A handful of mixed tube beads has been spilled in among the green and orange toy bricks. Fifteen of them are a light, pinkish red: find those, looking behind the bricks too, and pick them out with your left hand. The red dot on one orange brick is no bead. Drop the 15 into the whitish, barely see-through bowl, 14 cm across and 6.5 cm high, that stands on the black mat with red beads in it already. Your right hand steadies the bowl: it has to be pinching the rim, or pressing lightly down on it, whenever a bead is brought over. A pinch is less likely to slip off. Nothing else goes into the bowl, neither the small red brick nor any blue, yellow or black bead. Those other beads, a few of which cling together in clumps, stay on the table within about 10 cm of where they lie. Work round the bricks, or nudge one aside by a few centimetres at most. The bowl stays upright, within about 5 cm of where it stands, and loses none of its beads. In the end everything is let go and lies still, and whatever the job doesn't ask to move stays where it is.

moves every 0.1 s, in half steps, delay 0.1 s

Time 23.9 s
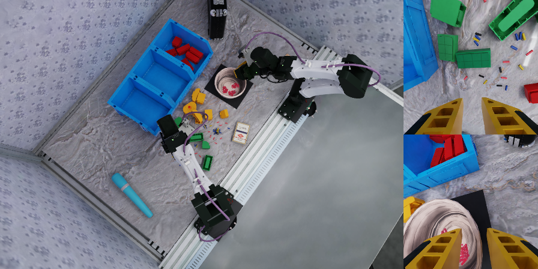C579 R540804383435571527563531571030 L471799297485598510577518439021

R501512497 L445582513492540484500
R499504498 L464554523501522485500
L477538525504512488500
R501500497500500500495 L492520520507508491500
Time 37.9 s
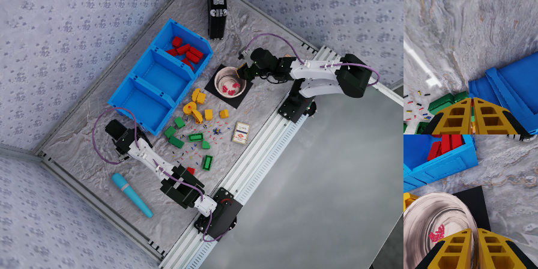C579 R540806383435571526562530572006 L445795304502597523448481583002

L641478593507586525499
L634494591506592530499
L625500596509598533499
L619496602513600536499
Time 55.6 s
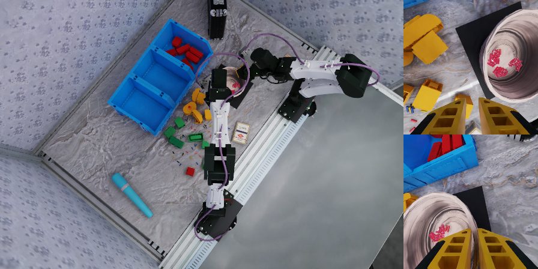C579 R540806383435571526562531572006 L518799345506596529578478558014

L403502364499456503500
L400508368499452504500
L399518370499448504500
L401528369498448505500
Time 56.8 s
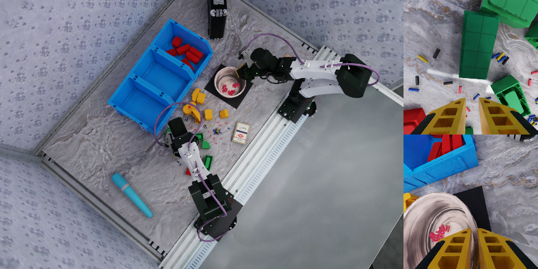C579 R540806383435571526562531572006 L487813297499600509535491593014

L490516484492496503500
L491514482492496503500
L493516481492496503500
L493516481492496503500
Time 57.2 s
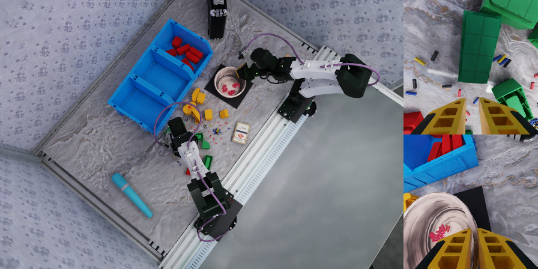C579 R540806383435571526562531572006 L486814297500600509535492593014

L493514481492496503500
L497512484492498501500
L499508490
L501504496
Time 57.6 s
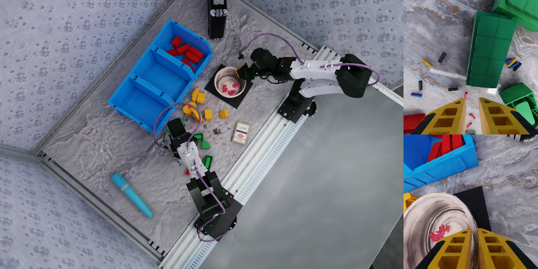C579 R540806383435571526562531572006 L485816296498600506533495594014

hold
hold
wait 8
L506508494497494497500
L510516486494490496500
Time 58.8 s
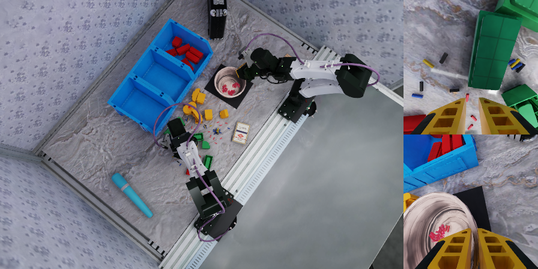C579 R540806383435571526562531572006 L485816295498600505533496594014

L510520486492490494500
L510520486492494494500
L509518488492496496500
L507514491494498496500
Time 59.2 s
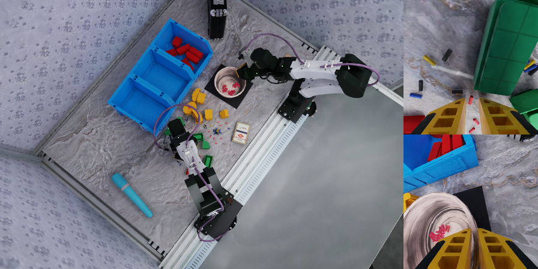C579 R540806383435571526562531572006 L486819294500600501529499596014

L506510494
L506506494
L505504496
L505504496
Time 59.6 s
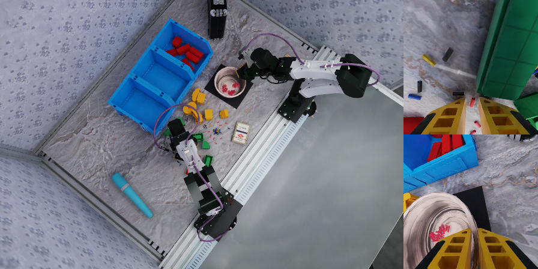C579 R540806383435571526562531572006 L486820293501600500528500596014

L505504496
L505504496
L505504496
L505504496
L505504496497500499486
L505504496497500499486
L504504494
L504504494
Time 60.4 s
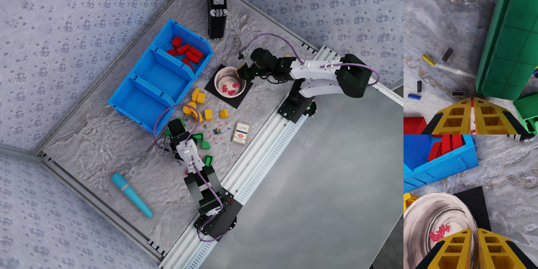C579 R540806383435571526562531572006 L486820293501600500528500596003

L504504494
L504504494
L505474496510500505498
L503444497523500511499
L510402516540508518499
L513364548555514525499
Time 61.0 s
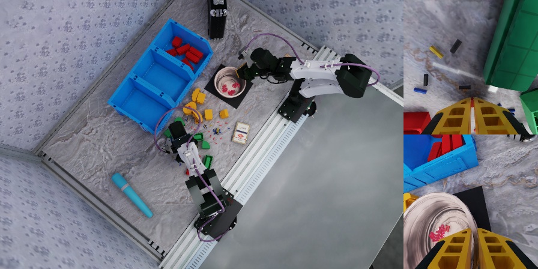C579 R540806383435571526562531572006 L487818291499600502528498596003

L510390552545514520499
L508436533526510512499
L498472518510504505499
L497478516510502503499
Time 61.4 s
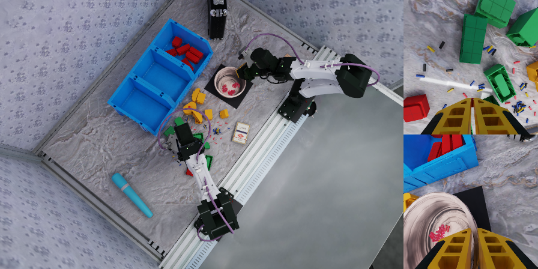C579 R540806383435571526562531572006 L489805296492598520533483593002

L496478518510502505499
L494478519510502505499
L494478519510502505499
L494478519510502505499
L495480517510502505499
L496482514508502504499
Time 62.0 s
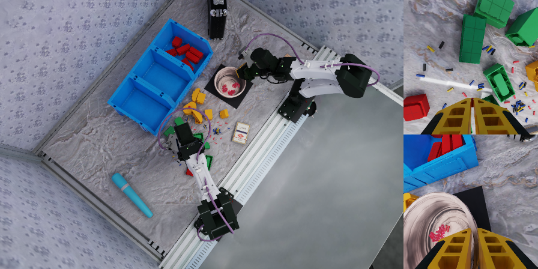C579 R540806383435571526562531572006 L489804296492597521534483593002

L497488510505500502499
L496494506
hold
hold
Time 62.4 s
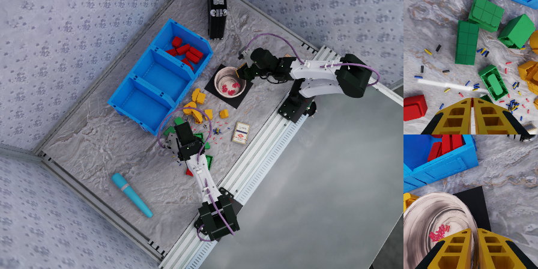C579 R540806383435571526562531572006 L489802297491597523534481592002

hold
L509498518500506500499
L519496536500512500499
L544492576500526500499
L562498603497536499499
L578504625495546498499
L583506634493552498499
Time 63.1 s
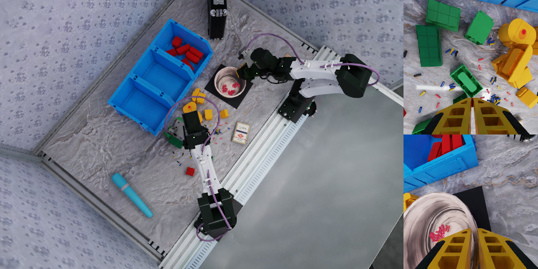C579 R540806383435571526562531572006 L496799311493596528548478585002

L586506637494554500499
L590510634494556500499
L591518627496552499499
L591524625496548499499
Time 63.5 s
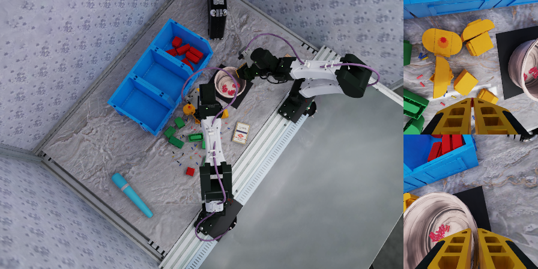C579 R540806383435571526562531572006 L509795338498594533569477568002

L587534616499540496499
L585540608501532496499
L570548585498524494499
L559554572496518495499
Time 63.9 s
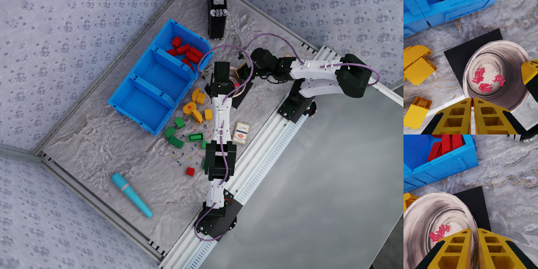C579 R540806383435571526562531572006 L521795360503592539581474553002

L543560544492514496499
L532566525488510496499
L520560503488508496499
L514550497488506496499
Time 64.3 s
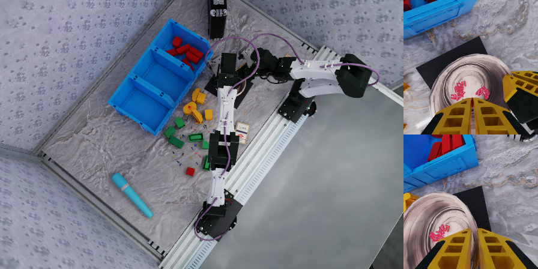C579 R540806383435571526562531572006 L526798369505591541583473549002

L513544493488506496499
L513544493490506495499
L513544493490506495499
L513544493488506496499
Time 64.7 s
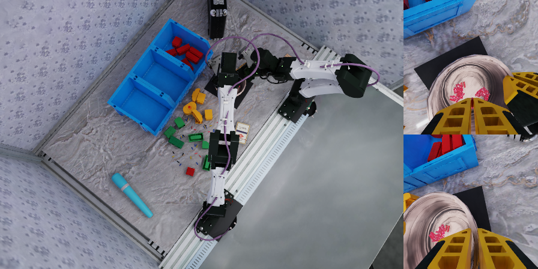C579 R540806383435571526562531572006 L527798369505591541583473549002

L510542492490506495499
L509530495492504496499
L505508496
hold
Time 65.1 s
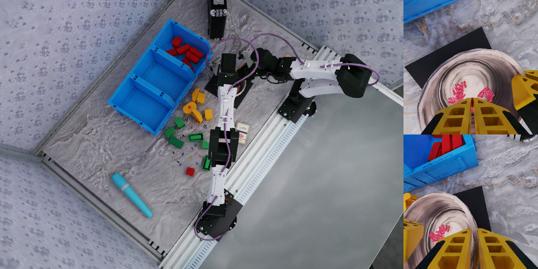C579 R540806383435571526562531572006 L528804369508593537584474548002

hold
hold
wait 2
L500496500501500502514
L500494500501500502508
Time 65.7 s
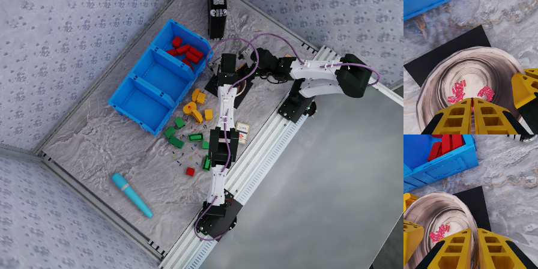C579 R540806383435571526562531572006 L528804369509593536584474548003

L493484487501498502505
L489474476
L470466434496490499509
L451450398493482498509
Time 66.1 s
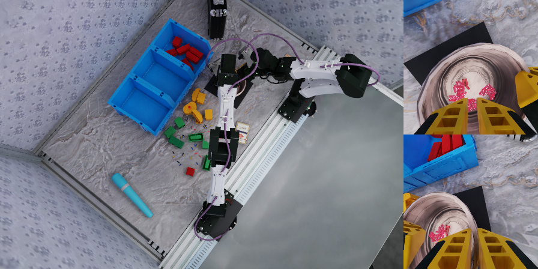C579 R540806383435571526562531572006 L528805368508593535584474548010

L434434373496460495506
L418444353493440492500
L407464350495420487500
L408476354497408486500
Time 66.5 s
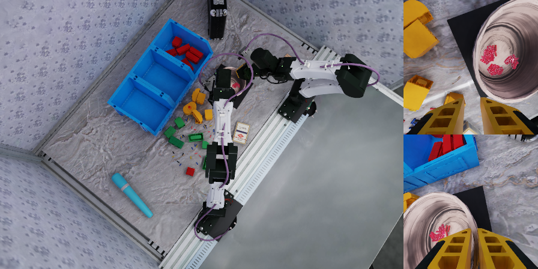C579 R540806383434571526562531572006 L522800344508596527575476562018

L409488362502400487500
L411492368507396489500
L411506372506400494500
L412516372505408496500
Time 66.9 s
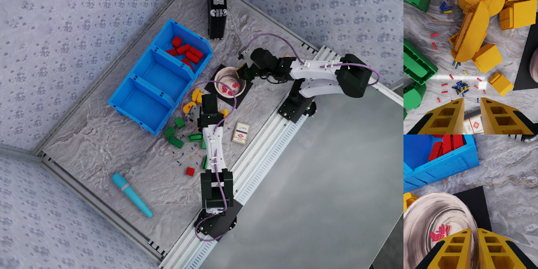C579 R540806383435571526562531572006 L510801319504597523539478589018

L420532386498424501500
L426546397492440501500
L442554425485458501500
L453560445479468501500
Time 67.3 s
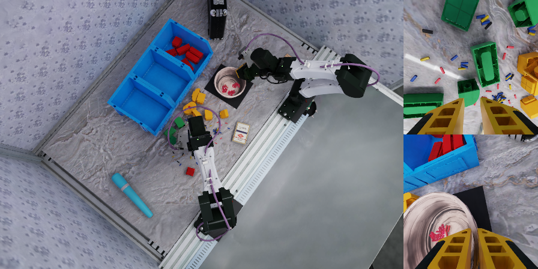C579 R540806383435571526562531572006 L500807299500599517506483598018

L470550468482480502500
L477552478482486502500
L481534483489488504500
L480518486493488505500
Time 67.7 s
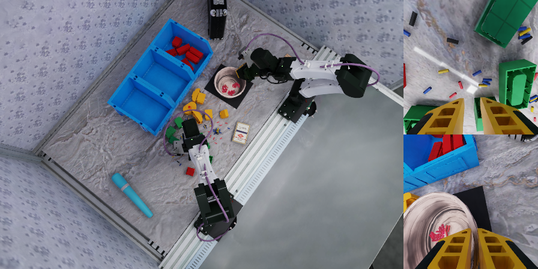C579 R540806383435571526562531572006 L497814295502600508499492600018

L481508488496490508500
L483508487498490507500
L483508489496490508500
L483508489496490508500
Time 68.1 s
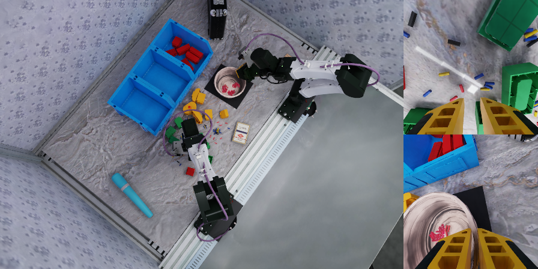C579 R540806383435571526562531572006 L497815295502600507498493600018

L487506488498492505500
L490506489497494503500
L495504491
hold
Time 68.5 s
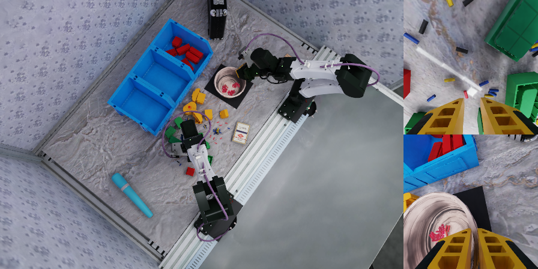C579 R540806383435571526562531572006 L495816294499600505494495600018

hold
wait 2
L503508497497496497500
L504518494492492496500
L504522492490492495500
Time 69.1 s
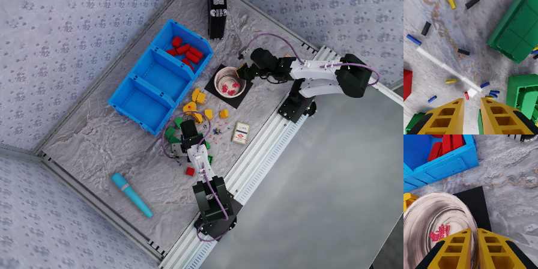C579 R540806383435571526562531572006 L495816294499600505493495600018

L506522492490494495500
L504516494492498496500
L502512495495498498500
L503510497
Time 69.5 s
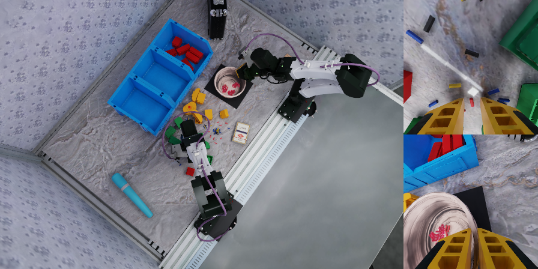C579 R540806383435571526562531572006 L495819292500600500490500600018

L502506499
L503504497
L503504497
L503504497
L503504497
L503504497
L503504497
L503504497
L501504497
L501504497497500499482
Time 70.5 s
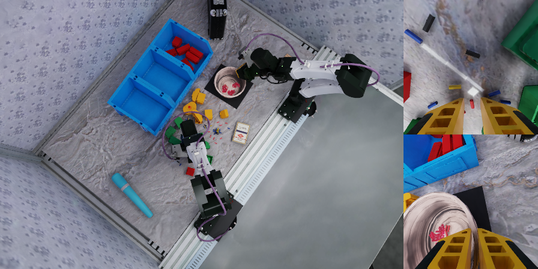C579 R540806383435571526562531572006 L495820292500600499490501599018

L503504497497500499482
L504504492495500498494
L504504492
L504504492
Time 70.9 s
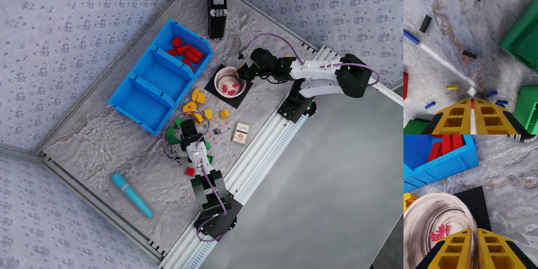C579 R540806383435571526562531572006 L495820293500600500489500599003

L504504492
L504474494510502503498
L503444497524502507498
L510404516541508513498
L515366548557514518499
L513392544545512514499
L511436526526510508499
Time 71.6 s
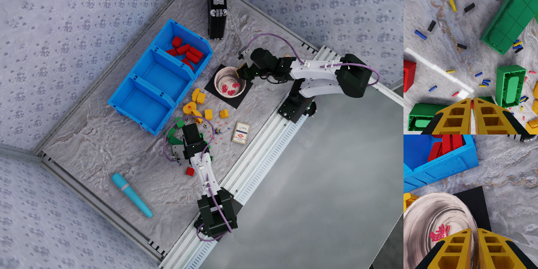C579 R540806383435571526562531572006 L496808295494598519492481598002

L505468513510504503499
L504474511507504502499
L504474511507504502499
L502474512507504502499
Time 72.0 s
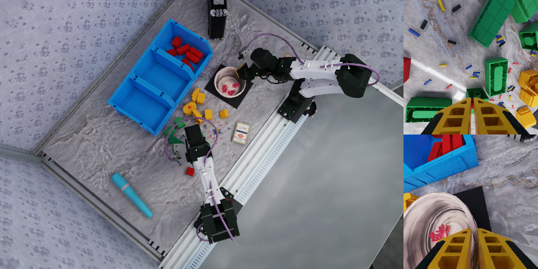C579 R540806383435571526562531572006 L497806296494597523493477597002

L502474512510504503499
L500476513510504503499
L501482510507502502499
L500488506
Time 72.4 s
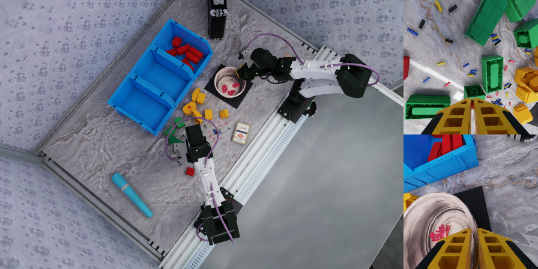C579 R540806383435571526562531572006 L497804296493597525494475597002

L499496504
L500500500
hold
L508500516500506500499
L516496535500510500499
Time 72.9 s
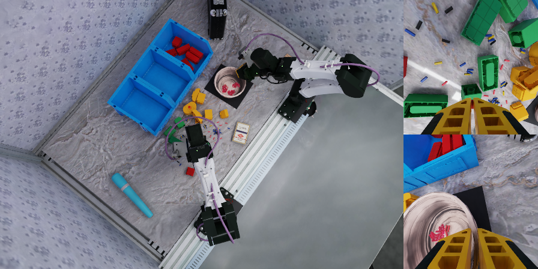C579 R540806383435571526562531572006 L497802297493596526495473596002

L533492575498528501499
L546498607494542502499
L559502632492566507499
L566502640493586511499
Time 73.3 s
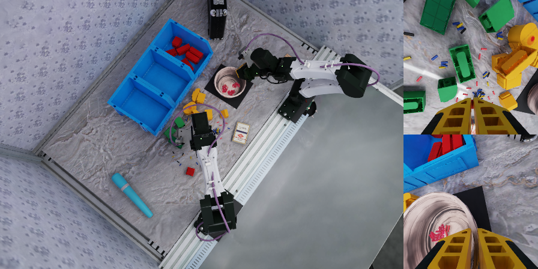C579 R540806383435571526562531572006 L501799308495596528506472596002

L569504641495600517499
L571506640498608518499
L571514636500604519499
L573520635504598518499
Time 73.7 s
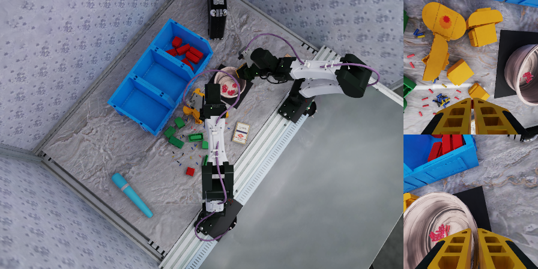C579 R540806383435571526562531572006 L512796334500595530549474583002

L567528625507574513499
L565534617506550506499
L552542594505532502499
L545550580502520499499
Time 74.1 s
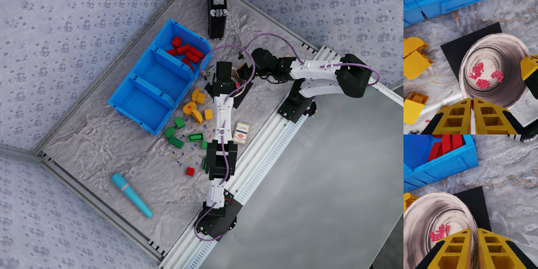C579 R540806383435571526562531572006 L523795359505593537580474554002

L531556553497512499499
L522558539495508498499
L514552516492506496499
L509544507494504496499
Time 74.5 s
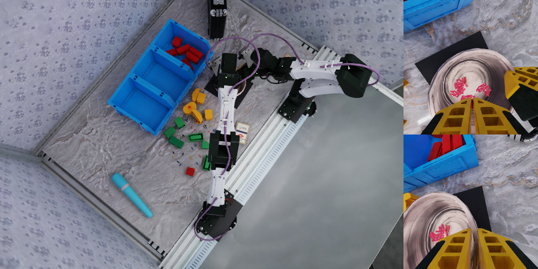C579 R540806383435571526562531572006 L527799368506592539583474549002

L510538503495504498499
L508536504495504498499
L508536504495504498499
L508536504495504498499
L508532504497504497499
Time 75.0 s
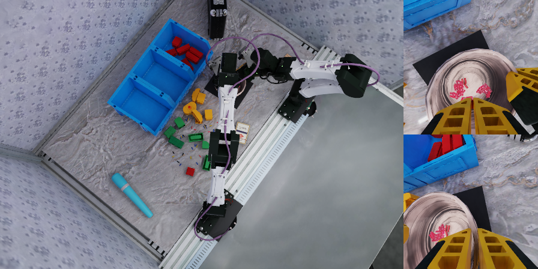C579 R540806383435571526562531572006 L527800368506592538584474549002

L506522504
L504508505
L502502506
L501502504
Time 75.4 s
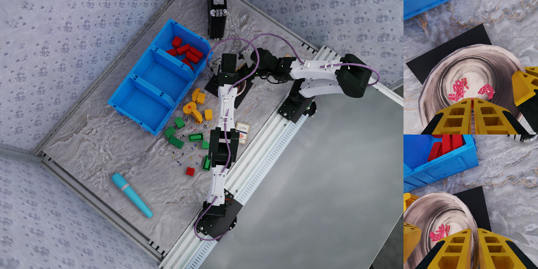C579 R540806383435571526562531572006 L528803368508593536584475548002

L501504502
L500504500
L499506496
L499504496
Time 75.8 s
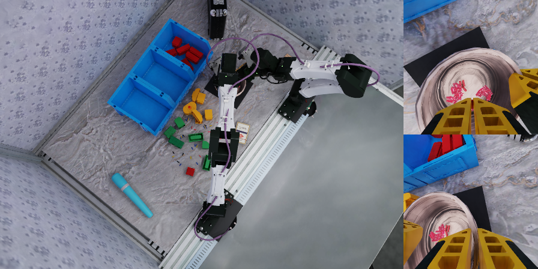C579 R540806383435571526562531572006 L528803369508592537584473547002

L499504496
hold
hold
L499496498498500501514
L499494498498500501508
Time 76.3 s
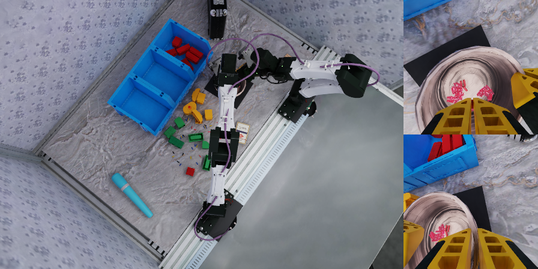C579 R540806383435571526562531572006 L528804369508593537584474547003

L498484488500500500505
L496472478
L491466438497520510500
L488450407498540518500
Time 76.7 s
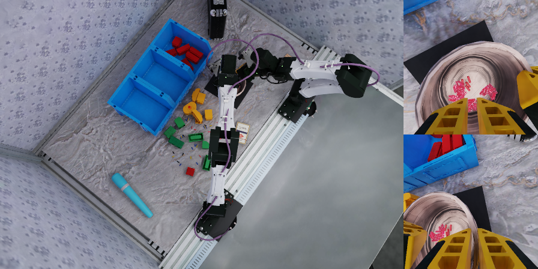C579 R540806383435571526562531572006 L528807366508594533585476547010

L486436395504576530500
R501500504 L477448385502600542500
R501500504 L477470398501618546500
R501500504 L477488404501628551500
